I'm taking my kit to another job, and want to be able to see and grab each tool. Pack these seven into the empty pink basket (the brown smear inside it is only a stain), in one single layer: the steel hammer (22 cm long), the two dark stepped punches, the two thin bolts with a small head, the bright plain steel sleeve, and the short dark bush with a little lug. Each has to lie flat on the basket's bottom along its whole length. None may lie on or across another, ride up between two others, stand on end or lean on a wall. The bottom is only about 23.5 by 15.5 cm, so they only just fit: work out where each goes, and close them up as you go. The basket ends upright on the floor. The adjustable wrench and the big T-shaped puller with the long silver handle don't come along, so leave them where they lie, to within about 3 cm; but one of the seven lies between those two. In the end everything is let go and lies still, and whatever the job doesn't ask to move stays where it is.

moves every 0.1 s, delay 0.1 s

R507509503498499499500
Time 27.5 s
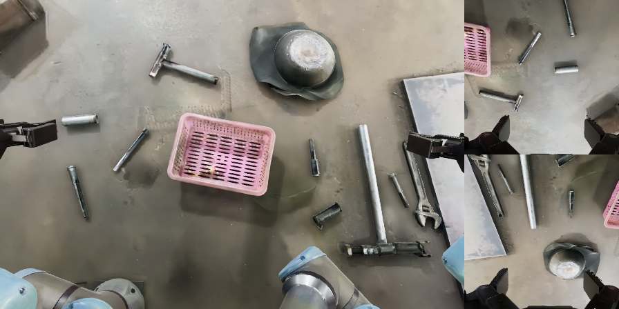C576 R587640295501589547400500503088 L405638300500587549400500502088

R526534509494497498500
R549571514488493496500
R565606513483489495500
R567631505480486495500
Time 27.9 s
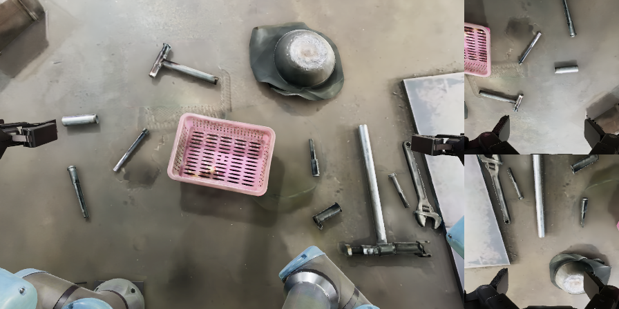C576 R604667300502595532400505493088 L405638300500587549400500502088

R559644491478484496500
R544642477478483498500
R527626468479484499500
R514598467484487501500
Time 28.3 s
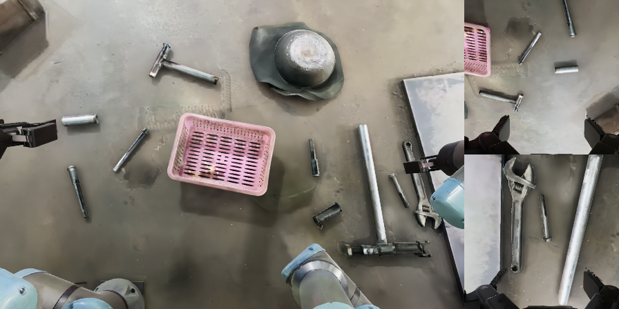C576 R619716292501600506404503471088 L405638300500587549400500502088

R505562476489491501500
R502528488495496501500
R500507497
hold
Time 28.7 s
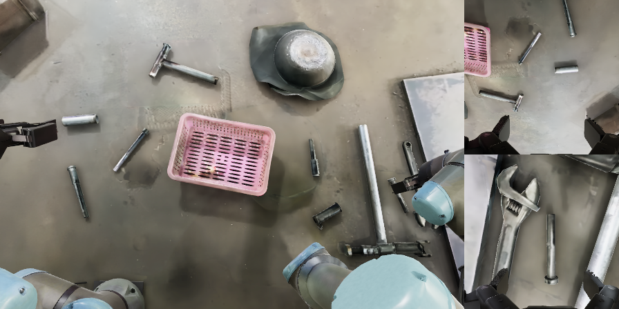C576 R620727287500600499406499466088 L405638300500587549400500502088

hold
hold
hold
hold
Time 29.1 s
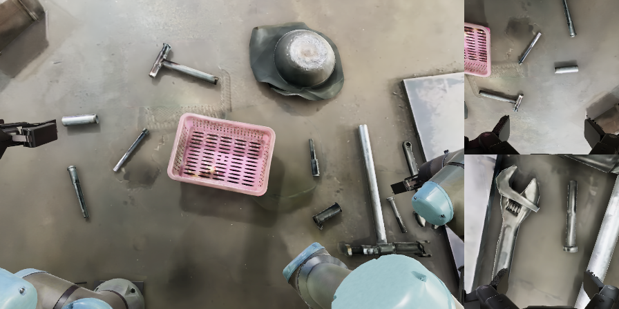C576 R620727287500600499406499466088 L405638300500587549400500502088

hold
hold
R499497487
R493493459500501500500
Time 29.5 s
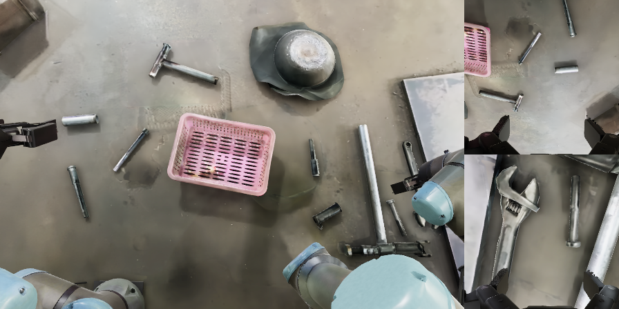C576 R620727287500600499406500466088 L405638300500587549400500502088

R485493435500502500500
R484497441
R490500469
R497500492
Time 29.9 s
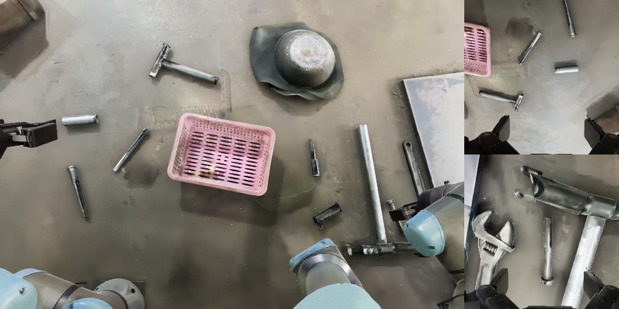C576 R615725267500600500405500468088 L405638300500587549400500502088

hold
hold
hold
R501505497500500500460
R503509493500500500460
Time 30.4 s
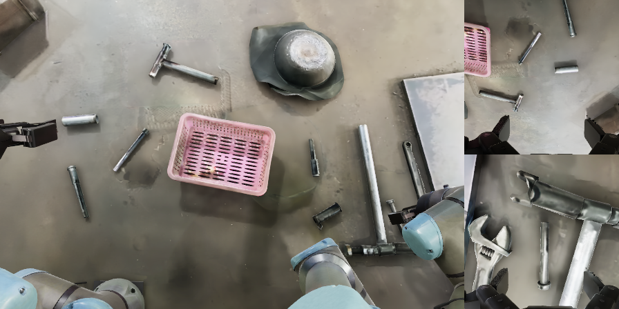C576 R615726267500600500405500468078 L405638300500587549400500502088

R504513489500500500460
R504512489500500500467
R503512489500501500484
R503512489500501500490
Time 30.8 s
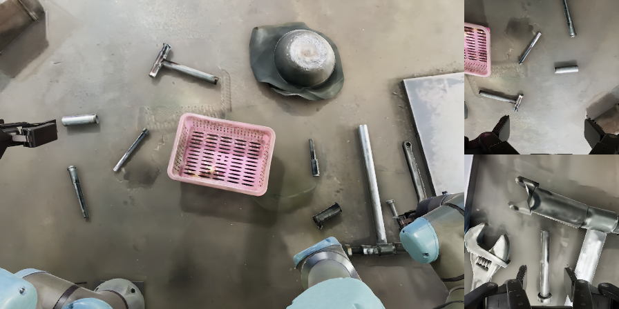C576 R617730263500600500405500469036 L405638300500587549400500502088

R502508493
R501510497
R500513500
R499517500
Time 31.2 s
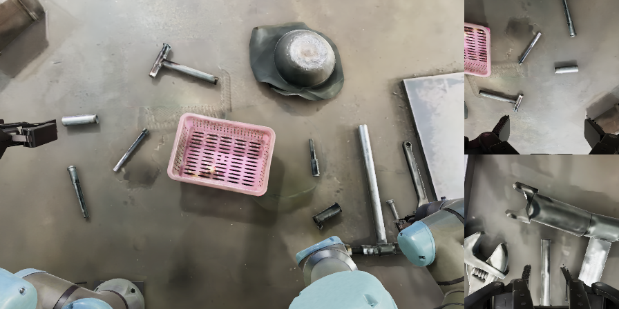C576 R617734262500600500405500469037 L405638300500587549400500502088

R500514500
R500511500
R500508500
R499506500
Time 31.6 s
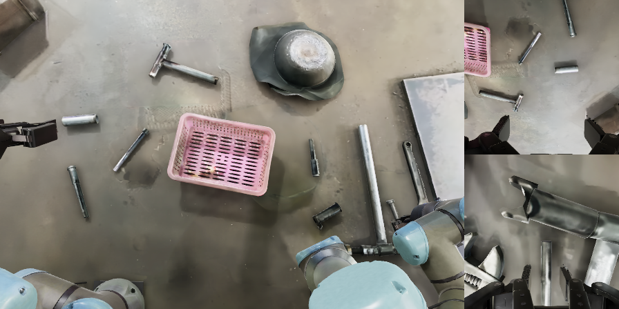C576 R617738262500600500405500469037 L405638300500587549400500502088

R500504500
R500502500
R500501500500500500464
R499500499500500500464
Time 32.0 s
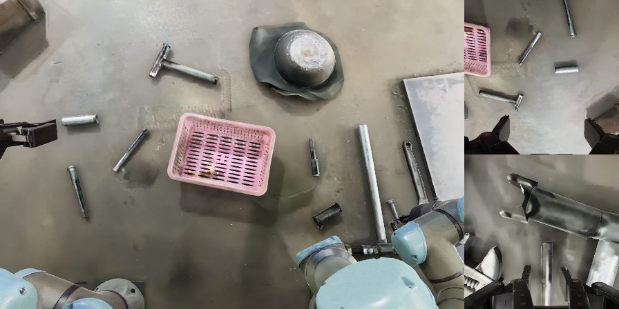C576 R617739262500600500405500469035 L405638300500587549400500502088

R499500499500500500465
R500500500500500500482
R500500500500500500483
R500500500500500500483
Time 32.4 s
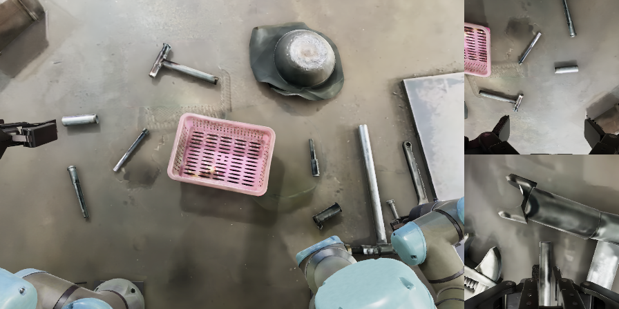C576 R617739262500600500405500469017 L405638300500587549400500502088

R500499500500500500483
hold
R500488500
R501477500
R495458502501497500490
R487449504500494500490
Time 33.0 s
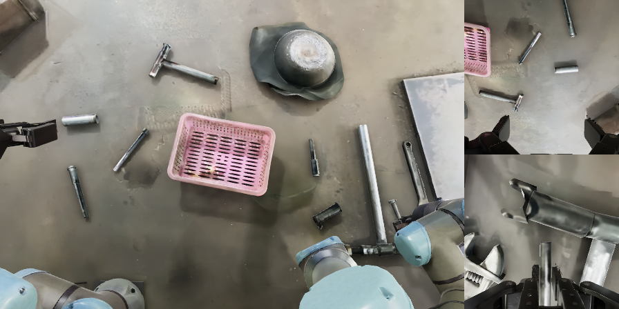C576 R616732261500600500405499468017 L405638300500587549400500502088

R474446508500487500490
R465451509500483500490
R474471506500488500490
R489487503501495499490
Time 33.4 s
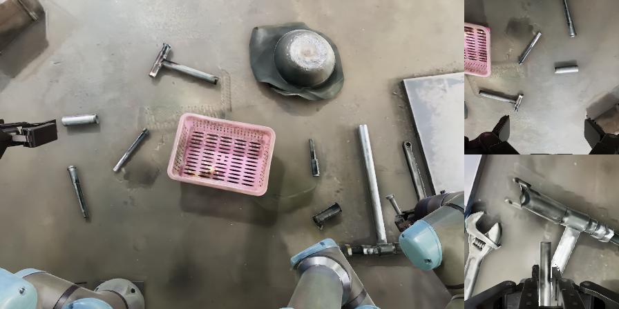C576 R606714264500600500412500452017 L405638300500587549400500502088

hold
hold
hold
R499500502
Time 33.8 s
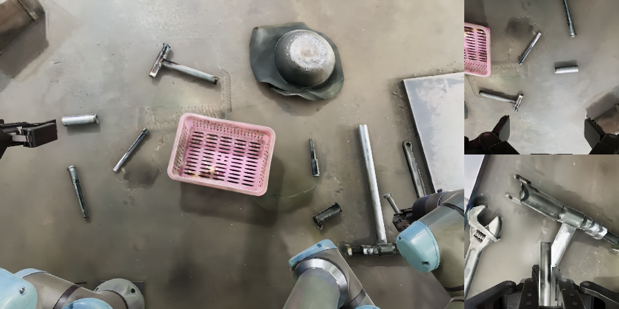C576 R606714264500600500412500453017 L405638300500587549400500502088

R495498509500498501490
R489495519500495502490
R481492529500491503490
R473490537499489503490
R464489545499486504490
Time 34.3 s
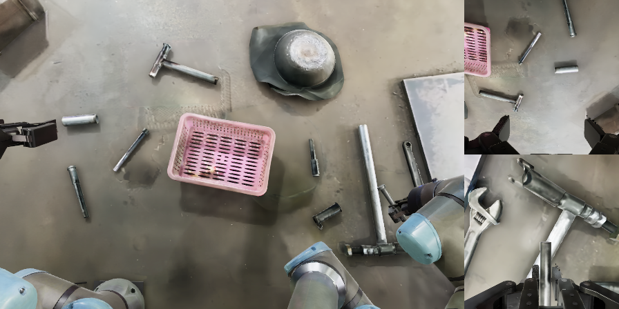C576 R600712273497600500417497445017 L405638300500587549400500502088

R454489551499485504490
R442491553498483505490
R430492553497482504490
R418493551496481505490
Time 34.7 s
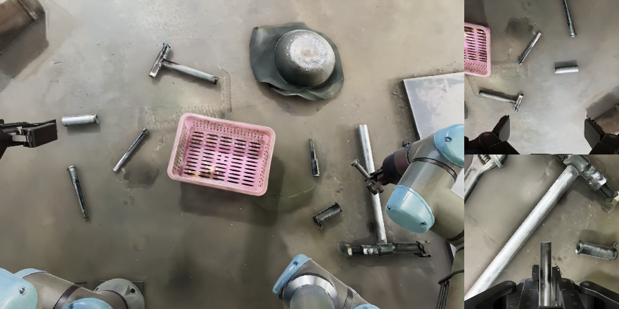C576 R577708294492600495432491427017 L405638300500587549400500502088

R407496546496481504490
R397498538495480504490
R390502528495480503490
R386504517495480503490
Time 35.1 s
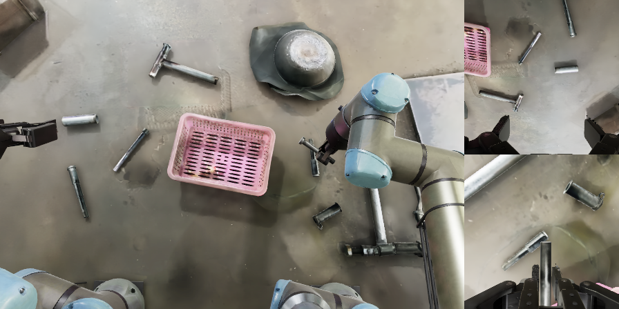C576 R539708307489599487453483413017 L405638300500587549400500502088

R385507506495482502490
R387508495495483501490
R393509485495484500490
R403510478495485500490
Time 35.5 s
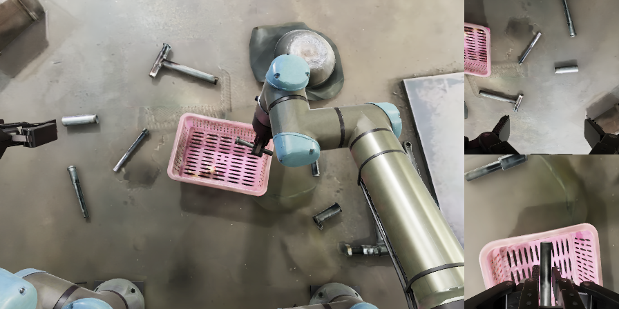C576 R499711305492597478473477407017 L405638300500587549400500502088

R416510474495487499490
R432509475496490499490
R450507478498492499490
R470504486499495500490
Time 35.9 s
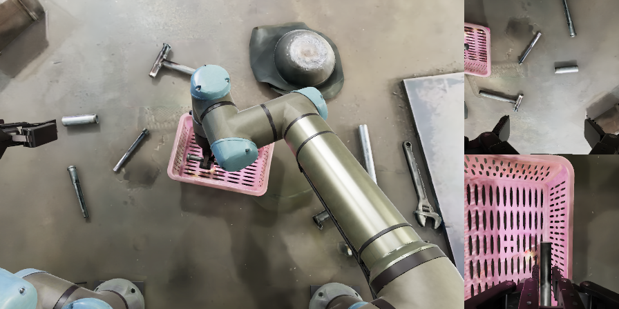C576 R477714297496596473484473405017 L405638300500587549400500502088

R487502494
R496500500
hold
hold
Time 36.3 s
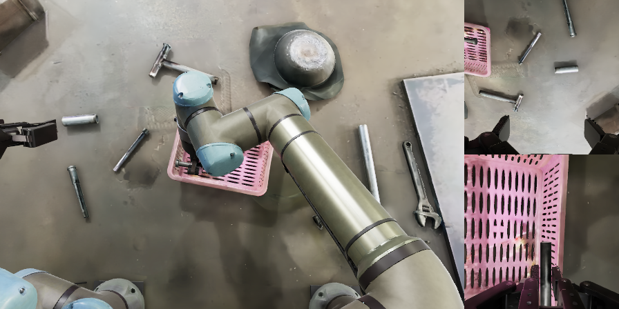C576 R474714296496596473486473405017 L405638300500587549400500502088

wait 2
R500506499
R500512499
R500517498
R500517499
R500517498
R500517499
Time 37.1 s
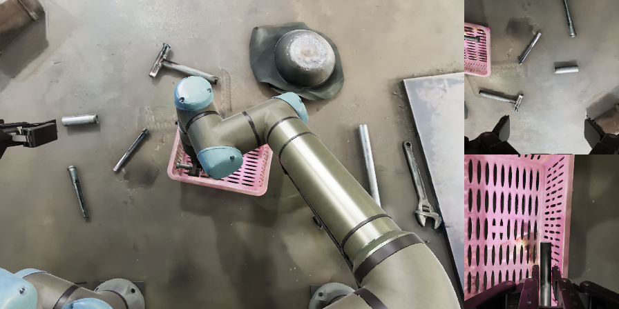C576 R474720296496596473486473405017 L405638300500587549400500502088

R500517498
R500515499
R500515498
R500516499
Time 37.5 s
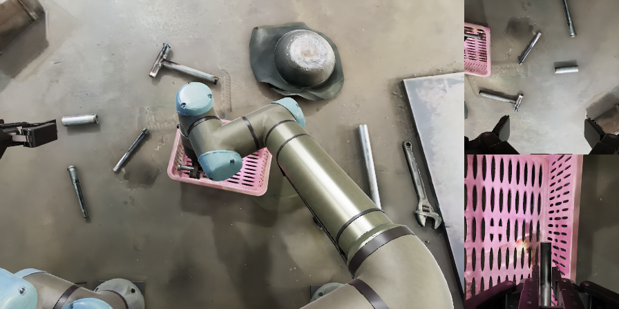C576 R473726295496596473486473405017 L405638300500587549400500502088

R500517499
R500517500
R500517499
R500513499
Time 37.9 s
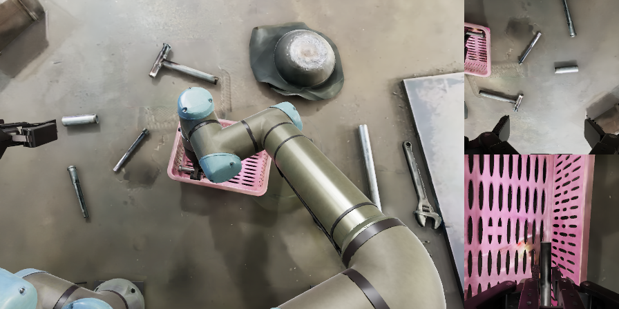C576 R473732295496596473486473405017 L405638300500587549400500502088

R500510499
R500509500
R501509499
R501507499
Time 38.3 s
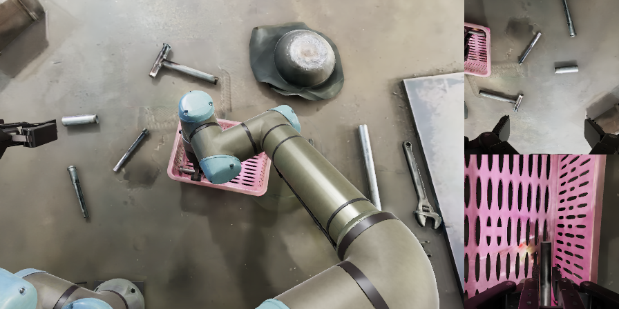C576 R473735295496596473486473405017 L405638300500587549400500502088

R501503499
R500502500
R500501500500500500514
R500501500500500500505
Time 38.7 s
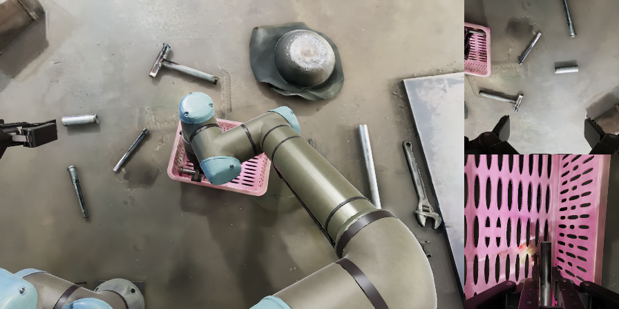C576 R473736295496596473486473405017 L405638300500587549400500502088

R500500500500500500505
hold
hold
R500499500
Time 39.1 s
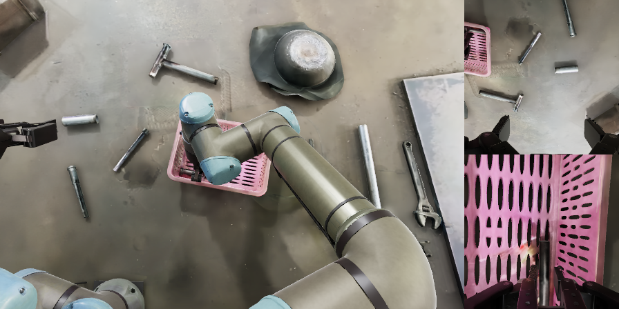C576 R473736295496596473486473405022 L405638300500587549400500502088

R501491502
R501482505
R501463507
R501451506
R510445505507500499522
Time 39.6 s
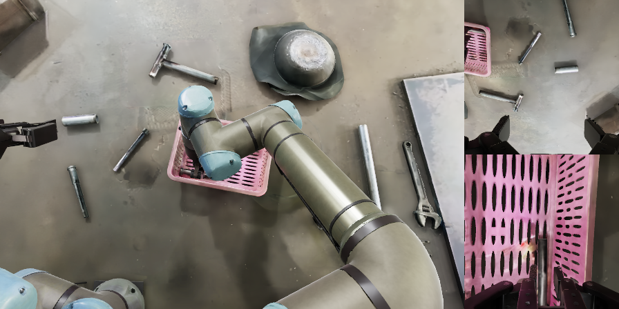C576 R474726296496596473486472405022 L405638300500587549400500502088

R518449506513500498522
R516469504511500498521
R507487502505500499508
hold
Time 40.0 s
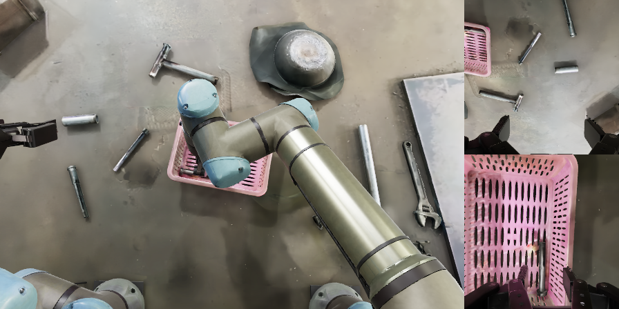C576 R478713298498599484485483402044 L405638300500587549400500502088

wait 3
R509500505500504500500
R533502517502516499500
R568505530503532497500
R599509537505547495500
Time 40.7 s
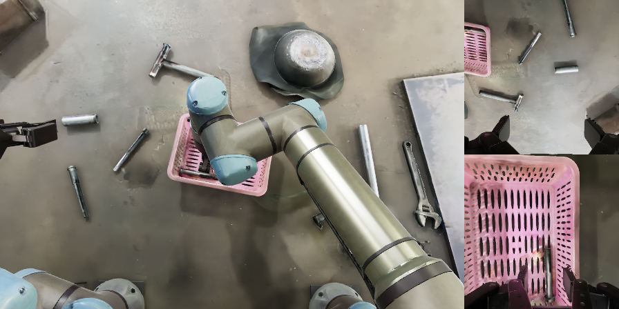C576 R489714303497599486468486406044 L405638300500587549400500502088

R620511534505556494500
R630512523506561494500
R628512509506561494500
R613512497505555495500
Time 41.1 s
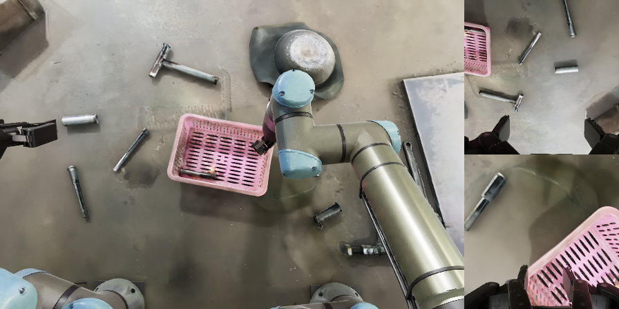C576 R533718313497600495413495452044 L405638300500587549400500502088

R589510491504544496500
R556506491502528498500
R525502495501513499500
R506500499500504500500
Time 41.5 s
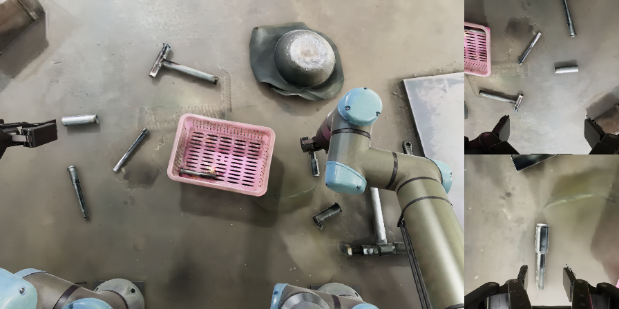C576 R558721310500600499400500492044 L405638300500587549400500502088

hold
hold
hold
R500506499
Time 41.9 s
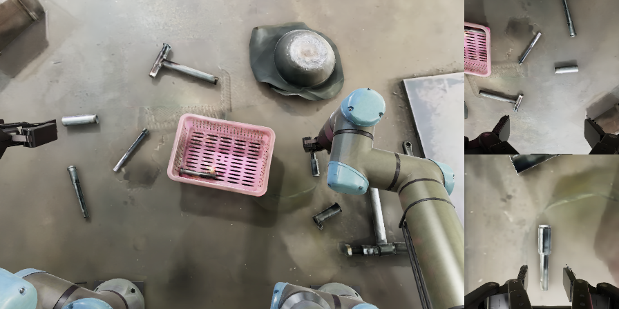C576 R558721310500600500400500493044 L405638300500587549400500502088

R500512497
R500517495
R500517495
R501513496
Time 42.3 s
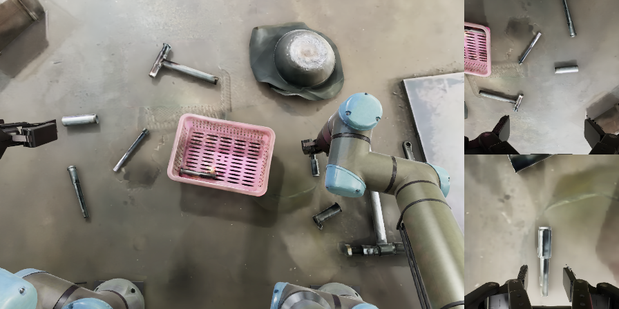C576 R558725309500600500400500493045 L405638300500587549400500502088

R501513496
R501514496
R500517495
R500517495
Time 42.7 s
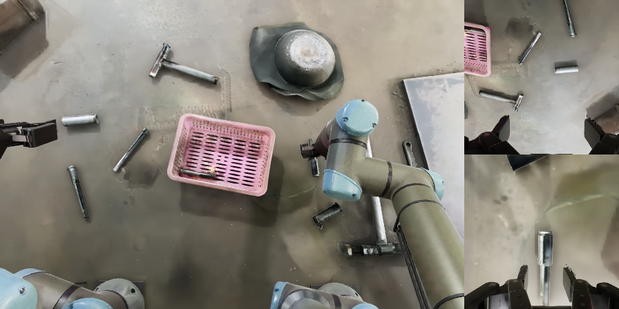C576 R558731307500600500400500492045 L405638300500587549400500502088

R500514496
R500513498
R500513499
R500514499
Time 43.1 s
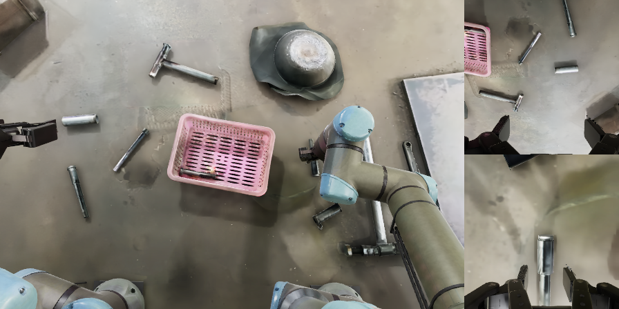C576 R558735306500600500400500493045 L405638300500587549400500502088

R500512499
R500509500
R500506500
R500504499
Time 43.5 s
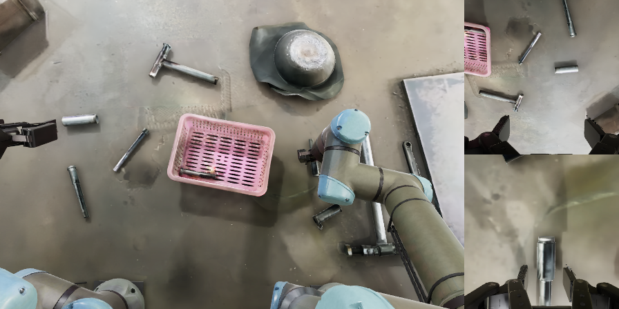C576 R558738306500600500400500493045 L405638300500587549400500502088

R500502499
R500501499500500500460
R500501500500500500460
R500501500500500500460
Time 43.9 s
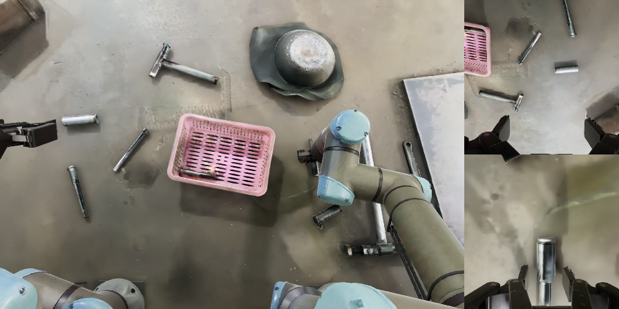C576 R558739306500600500400500493024 L405638300500587549400500502088

R500500500500500500475
R500499500500500500479
R500499499500500500479
R500499499500500500479
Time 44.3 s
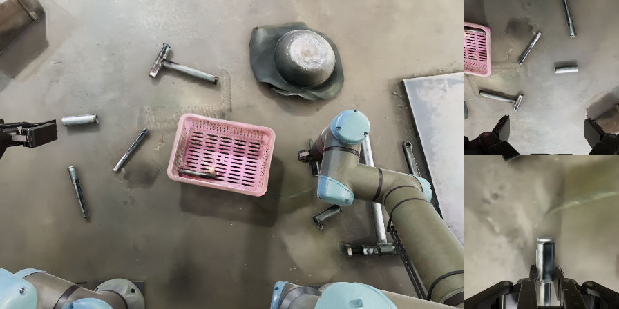C576 R558739306500600500400500492022 L405638300500587549400500502088

R500498500
R500489500
R500479500
R496461500501497500490
R492451499500494500490
R483446497500488500490
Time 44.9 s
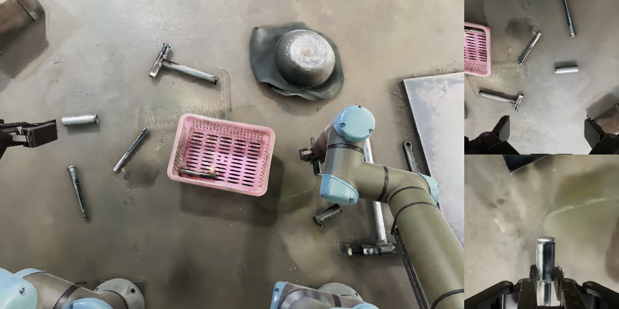C576 R557727305500600500401500489022 L405638300500587549400500502088

R477450495500484500490
R483469496501487500490
R493486499501494500490
hold
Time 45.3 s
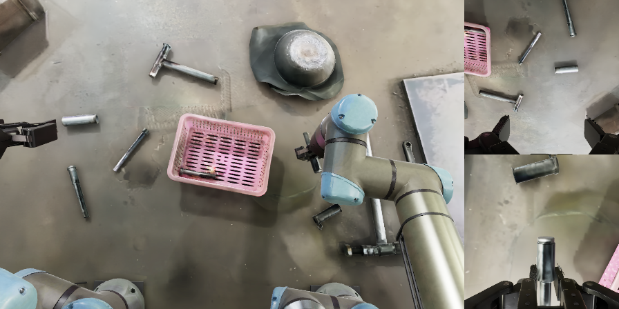C576 R551714304500600500403500475022 L405638300500587549400500502088

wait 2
R495500500499498500490
R485501499498491501490
R469501498496480503490
R455501495495470505490
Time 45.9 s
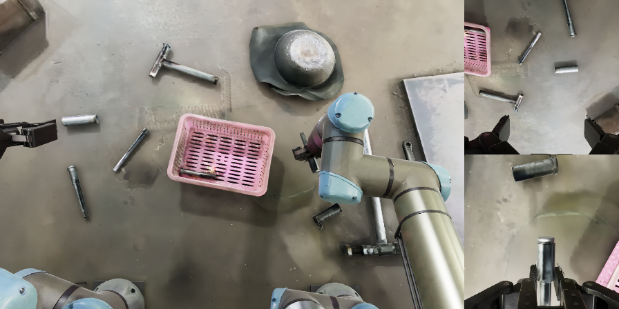C576 R544715304498600497408497460022 L405638300500587549400500502088

R443500492493464506490
R436500487492459506490
R433500484492457507490
R435500479492457508490
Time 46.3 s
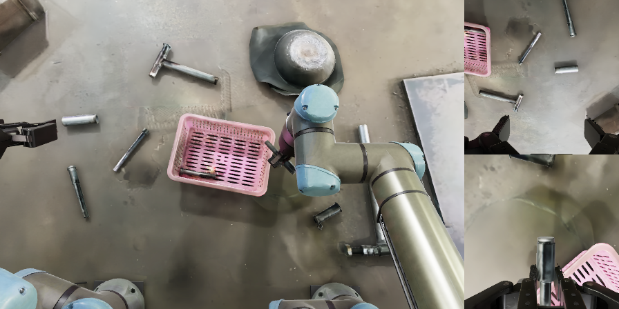C576 R525715300495599487434486426022 L405638300500587549400500502088

R440500477492461508490
R448499478493466507490
R460499481495474505490
R475499487497483504490
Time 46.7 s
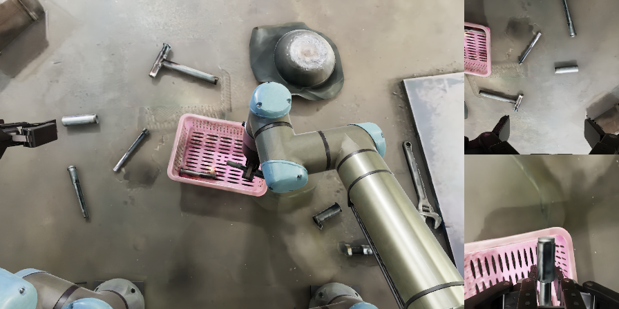C576 R504715291495597475477474406022 L405638300500587549400500502088

R489500494498493502490
R497500499
hold
hold
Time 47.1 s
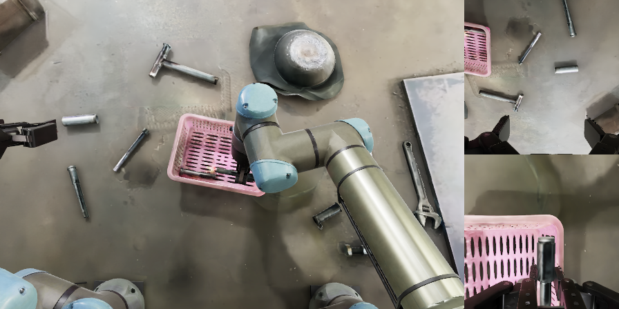C576 R502715290494596473481473406022 L405638300500587549400500502088

hold
R500506500
R500512500
R500517500
R500518500
R500518499
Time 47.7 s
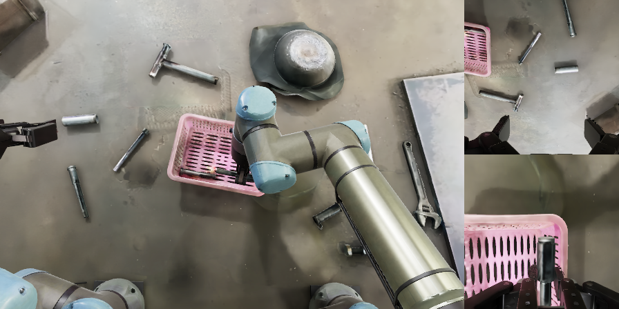C576 R502720291494596473481473406022 L405638300500587549400500502088

R500518499
R500517499
R500513500
R500513499
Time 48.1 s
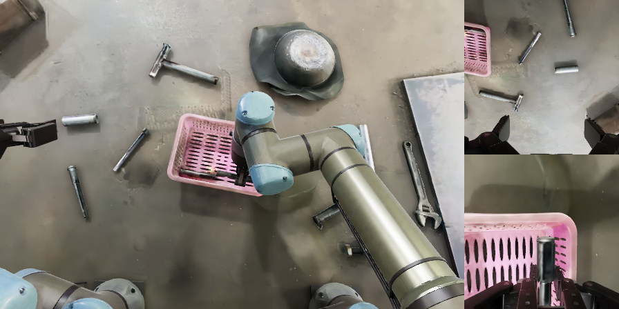C576 R502725291494596473481473406022 L405638300500587549400500502088

R500515499
R500518499
R500518499
R500517499
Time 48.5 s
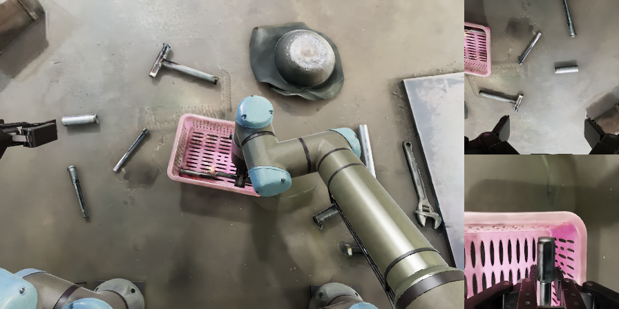C576 R502730291494596473481473406022 L405638300500587549400500502088

R500513499
R500510499
R500509499
R500508499
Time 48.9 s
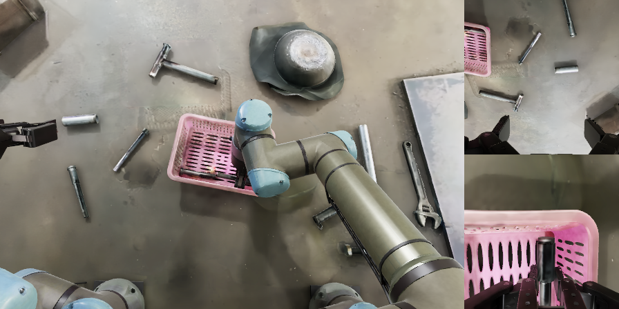C576 R502734290494596473481473406022 L405638300500587549400500502088

R500506500
R500504499
R500503499
R500502499500499500514
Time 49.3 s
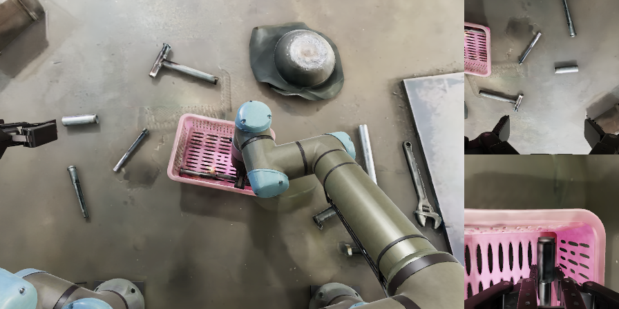C576 R502736290494596473481473406022 L405638300500587549400500502088

R500501499500499500505
R500500500500499500505
hold
hold
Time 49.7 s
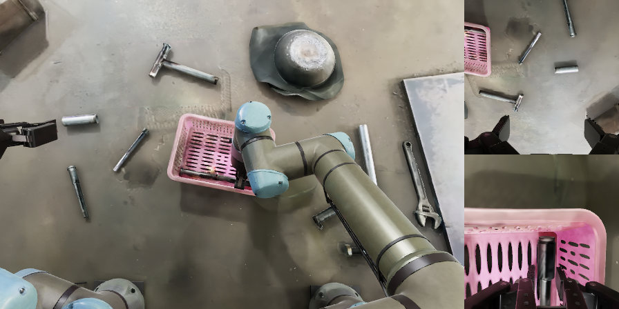C576 R502736290494596473481473406027 L405638300500587549400500502088

hold
R501490502
R501482505
R501463506
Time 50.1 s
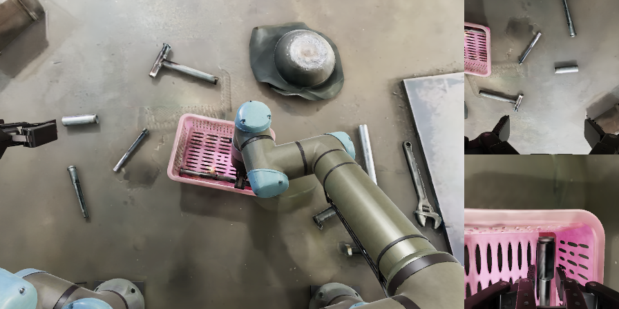C576 R502733291495596473481473406027 L405638300500587549400500502088

R501453505
R509446500507500498527
R517449496513500497527
R515468495511500498525
